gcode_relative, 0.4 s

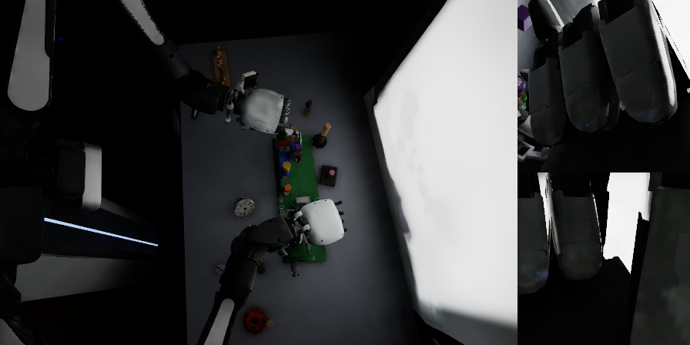R 489 -27 117, 0 58 -81, -100 -1 -1, 27, tips 34 98 69, 35 45 75, 22 72 5, 35 72 -11, 50 70 -24. L 441 209 151, 17 -35 -92, 84 -44 32, 89, tips 29 -131 75, 34 -14 79, 19 -71 12, 34 -70 -2, 41 -78 -26. Camera 358 -130 866, 3 29 -96, 99 -11 0

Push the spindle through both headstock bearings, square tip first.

T1 G91 G1 X-0.7 Y-11.8 Z-1.3 A0.0 B0.0 C0.0 S0.0
T2 G91 G1 X0.0 Y0.0 Z0.0 A0.0 B0.0 C0.0 S93.8
